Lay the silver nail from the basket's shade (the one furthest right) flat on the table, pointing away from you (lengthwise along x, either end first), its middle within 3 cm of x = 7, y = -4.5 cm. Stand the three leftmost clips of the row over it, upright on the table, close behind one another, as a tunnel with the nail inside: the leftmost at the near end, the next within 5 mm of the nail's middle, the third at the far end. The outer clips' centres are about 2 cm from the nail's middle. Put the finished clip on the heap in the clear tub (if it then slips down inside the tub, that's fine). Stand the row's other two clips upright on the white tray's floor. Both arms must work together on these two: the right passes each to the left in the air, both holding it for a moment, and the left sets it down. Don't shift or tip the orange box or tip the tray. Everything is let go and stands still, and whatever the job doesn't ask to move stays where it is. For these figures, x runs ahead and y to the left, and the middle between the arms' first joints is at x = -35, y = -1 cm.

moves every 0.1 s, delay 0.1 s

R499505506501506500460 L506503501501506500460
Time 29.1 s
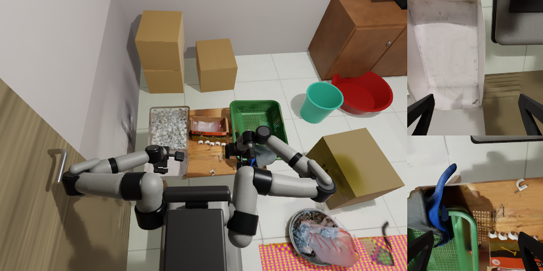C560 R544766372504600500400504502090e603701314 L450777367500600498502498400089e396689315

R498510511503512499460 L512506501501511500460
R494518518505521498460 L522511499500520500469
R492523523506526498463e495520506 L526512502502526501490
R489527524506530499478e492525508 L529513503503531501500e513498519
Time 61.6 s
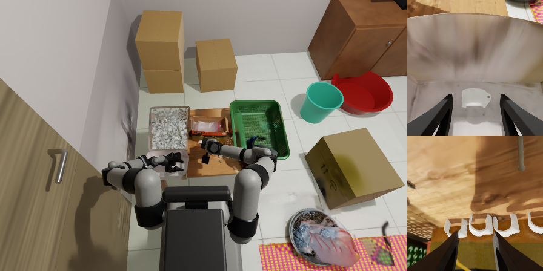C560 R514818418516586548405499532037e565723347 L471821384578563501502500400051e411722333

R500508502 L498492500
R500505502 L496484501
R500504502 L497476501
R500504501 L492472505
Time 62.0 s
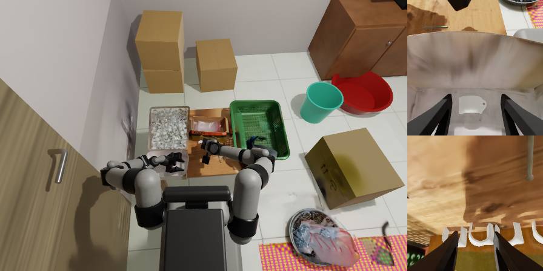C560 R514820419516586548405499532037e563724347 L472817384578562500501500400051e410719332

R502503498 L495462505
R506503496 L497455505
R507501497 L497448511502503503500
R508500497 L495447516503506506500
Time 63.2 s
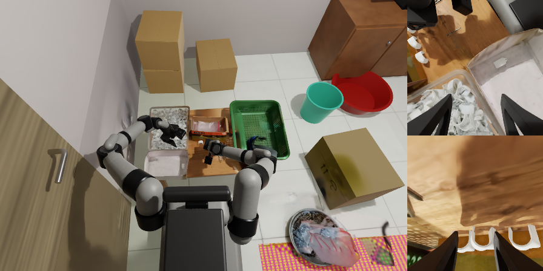C560 R518821419516586548405499532037e565724347 L466784404542588477450501413051e416696342

L501493511502507504500
L501496506502503502500
L500498502
L500498502
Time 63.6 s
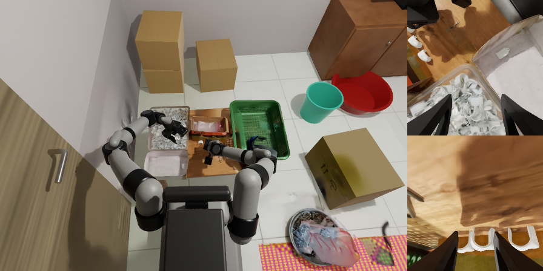C560 R518821418515587548405499532037e565724347 L467783407535590476443500418051e420696345

L500498502
L500498501
L500498501
hold
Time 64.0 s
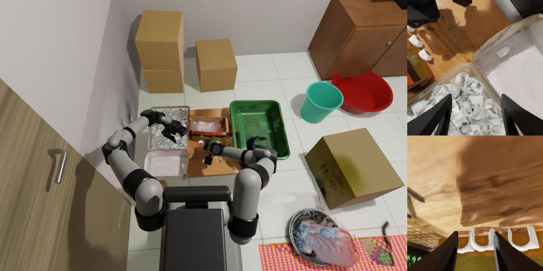C560 R518821418515587548405499532037e565724347 L467782408535591476443500418051e420696345

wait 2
R494501502
R488502504
R490501506
R495501506
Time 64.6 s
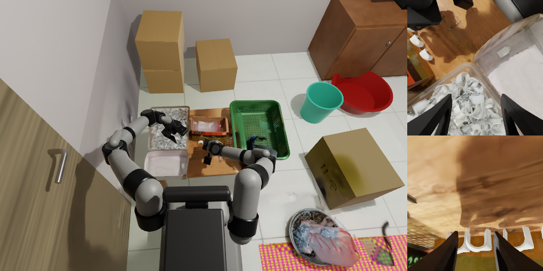C560 R515821419515587548405499531037e564724347 L467782408535591476443500418051e420696345

R503501507
R504501507
R503501506
R501500506
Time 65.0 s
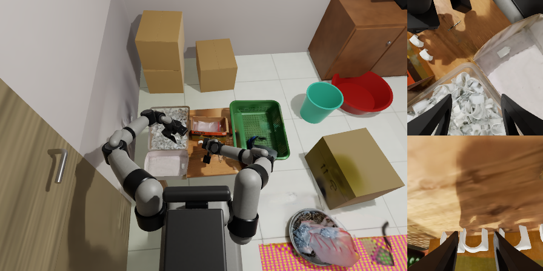C560 R516822421516587548405499532037e562725348 L467782408535591476443500418051e420696345

R499500504
R500500503
R500500503
R501500503
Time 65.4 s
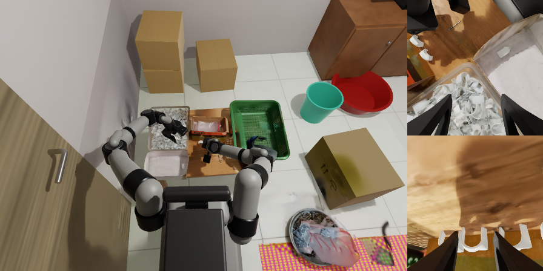C560 R516822421515587548405499532037e562725348 L467782408535591476443500418051e420696345

R500500502
hold
hold
hold
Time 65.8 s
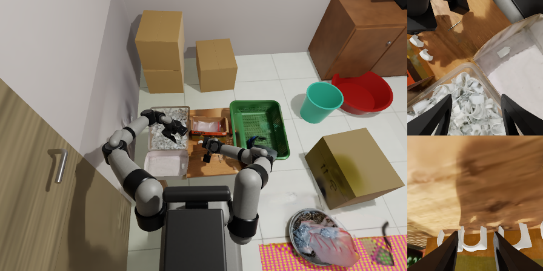C560 R516822422515587548405499532037e562725348 L467782408535591476443500418051e420696345

hold
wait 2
R501500500500500500486
R500500500500500500486
R501500500500500500493
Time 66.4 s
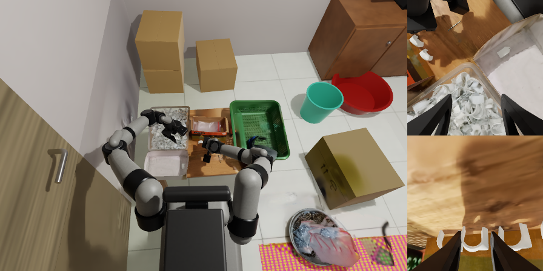C560 R516822422515587548405499532029e562725348 L467782408535591476443500418051e420696345

hold
R500493496
R500486492
R496477486
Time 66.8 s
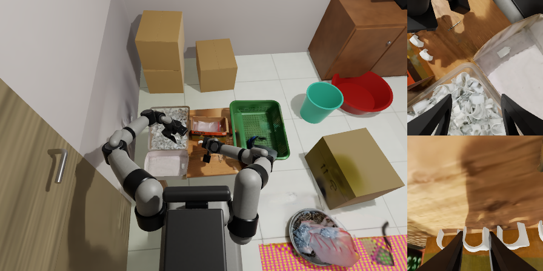C560 R515820421515587548405499531027e563724348 L467782408535591476443500418051e420696345

R496474483500499499500
R485480471500488499500
R476486462501479500500
R474494459500476500500
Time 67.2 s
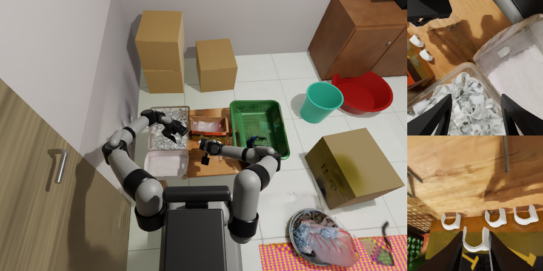C560 R510811412510586550402499521027e568718347 L467782408535591476443500418051e420696345

R475498462500478500500
R484505482500486500500
R492514496500493500500
R500517504e495513499
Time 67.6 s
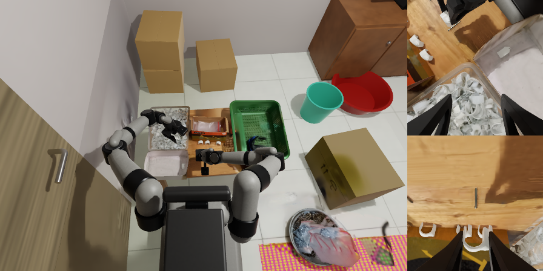C560 R502812401497586550400499496027e570716346 L467782408535591476443500418051e420696345

R497514501
R496509501
R498506502
R499503501
